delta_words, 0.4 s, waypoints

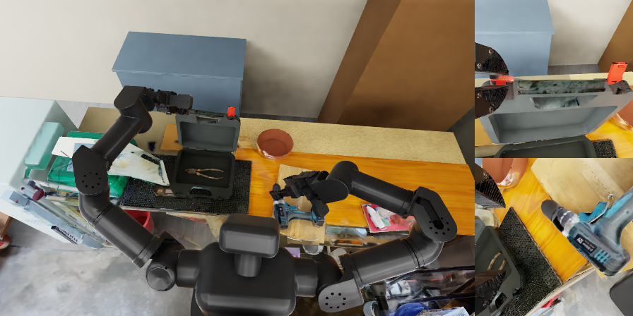R 196 1028 485, -38 85 36, -74 -4 -68, 78. L -208 887 788, 31 80 52, -10 57 -82, 13. Camera 1239, 2 85 52, 100 -2 0

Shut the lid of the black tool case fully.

R right 14 up 3 tipnear 1 cw 1 open 1 L left 1 down 1 near 27 tipaway 1 close 5
